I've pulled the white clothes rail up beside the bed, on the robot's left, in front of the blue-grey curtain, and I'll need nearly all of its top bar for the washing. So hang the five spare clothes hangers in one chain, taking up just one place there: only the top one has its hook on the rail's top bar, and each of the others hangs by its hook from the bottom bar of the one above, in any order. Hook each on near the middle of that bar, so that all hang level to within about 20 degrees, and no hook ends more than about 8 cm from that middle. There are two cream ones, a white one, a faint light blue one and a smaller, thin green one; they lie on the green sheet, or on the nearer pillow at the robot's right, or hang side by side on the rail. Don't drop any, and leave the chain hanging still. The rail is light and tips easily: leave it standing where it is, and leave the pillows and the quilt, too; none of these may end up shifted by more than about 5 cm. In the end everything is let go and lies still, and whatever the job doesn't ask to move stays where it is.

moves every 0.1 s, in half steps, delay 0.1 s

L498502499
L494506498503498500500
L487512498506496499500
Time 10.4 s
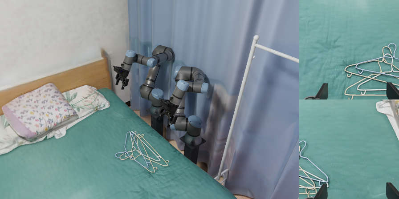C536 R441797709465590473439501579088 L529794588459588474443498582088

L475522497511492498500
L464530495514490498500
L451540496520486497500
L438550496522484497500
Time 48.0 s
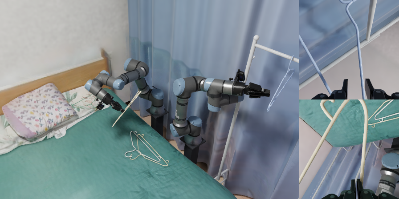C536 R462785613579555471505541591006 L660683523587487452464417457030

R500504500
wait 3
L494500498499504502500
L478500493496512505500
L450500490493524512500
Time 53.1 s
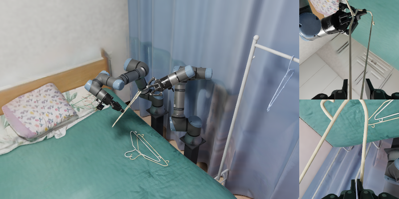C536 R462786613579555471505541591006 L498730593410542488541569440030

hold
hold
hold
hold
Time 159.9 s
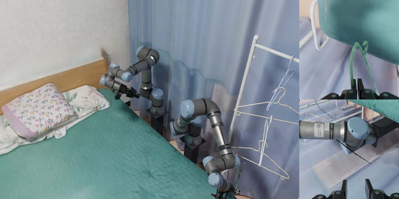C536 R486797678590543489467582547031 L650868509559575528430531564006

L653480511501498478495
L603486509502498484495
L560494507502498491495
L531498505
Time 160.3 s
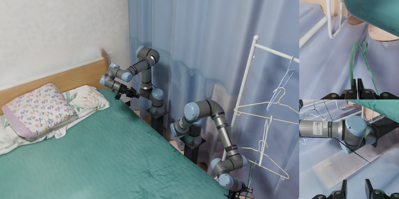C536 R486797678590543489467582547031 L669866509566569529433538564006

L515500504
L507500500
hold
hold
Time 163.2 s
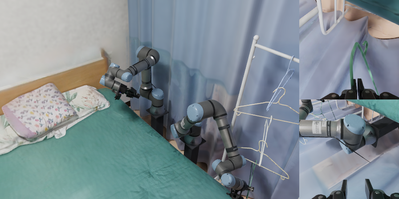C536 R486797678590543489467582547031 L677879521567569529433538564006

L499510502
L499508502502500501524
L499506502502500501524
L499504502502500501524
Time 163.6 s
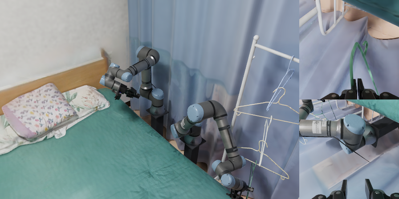C536 R486797678590543489467582547031 L677880521567569529433538564006

L499502502502500501524
L500500500500500500518
hold
hold
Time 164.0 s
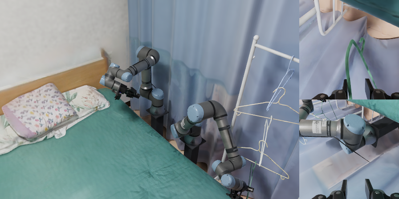C536 R486797678590543489467582547031 L677880522566569530433537564030

hold
hold
hold
hold
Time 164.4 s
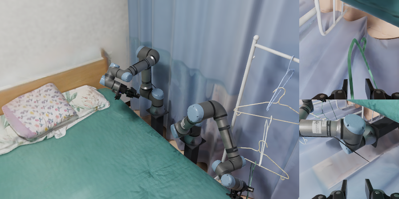C536 R486797678590543489467582547031 L677880522566569530433537564030

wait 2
L494498501
L490496500
L486492499
L483490500
L481488499
L483490500
L484490498
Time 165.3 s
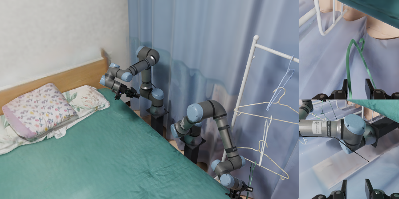C536 R486797678590543489467582547031 L675879522566569530433537564030

L484490498
L487492498
L487492498
L488492499
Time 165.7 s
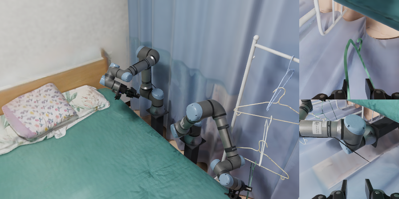C536 R486797678590543489467582547031 L674879522566569530433537564030

L488492499
L490492497
L491494498
L491494498
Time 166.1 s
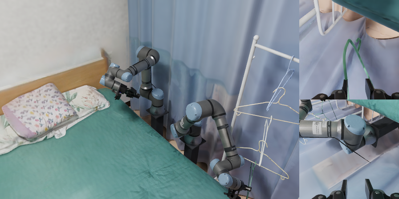C536 R486797678590543489467582547031 L673878522566569530433537564030

L491494498
L491494498
L490492497
L490492497
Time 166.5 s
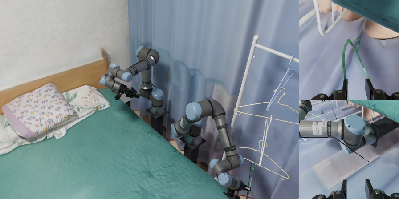C536 R486797678590543489467582547031 L672877522566569530433537564030

L490492497
L491494498
L494494498
L495496496
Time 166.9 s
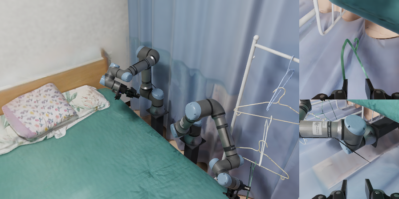C536 R486797678590543489467582547031 L671877522566569530433537564030

L497496498
L497496498
L497496498
hold
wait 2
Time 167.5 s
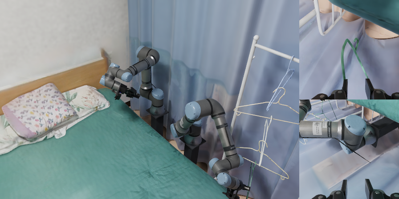C536 R486797678590543489467582547031 L670876521566569530433537564030

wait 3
L456502505
L375502517
L334502526
L354502526
L396500520
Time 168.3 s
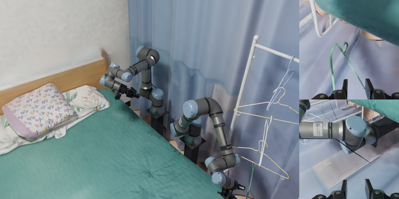C536 R486797678590543489467582547031 L659876522566569529433538564030

L440500513
L471500509
L486500505
L495502504
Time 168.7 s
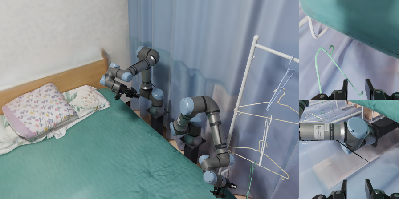C536 R486797678590543489467582547031 L650876524566569529433538564030

L498502503
hold
hold
hold
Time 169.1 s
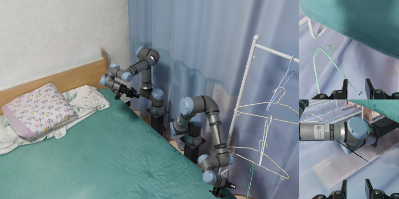C536 R486797678590543489467582547031 L649876525566569530433537564030

hold
hold
hold
hold
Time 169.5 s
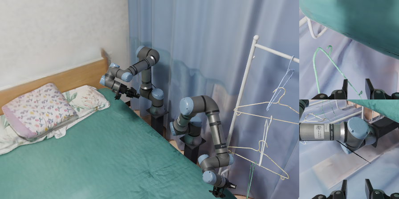C536 R486797678590543489467582547031 L649876525566569530433537564030

hold
hold
hold
hold
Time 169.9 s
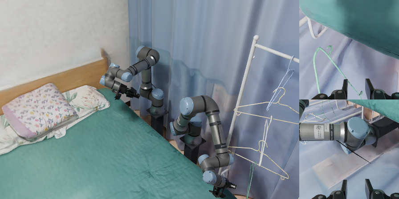C536 R486797678590543489467582547031 L649876525566569530433537564030

hold
hold
hold
hold
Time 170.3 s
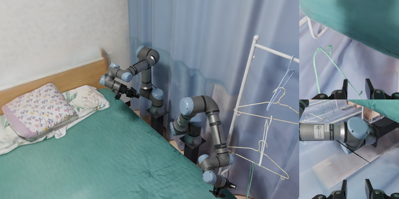C536 R486797678590543489467582547031 L649876525566569530433537564030

done
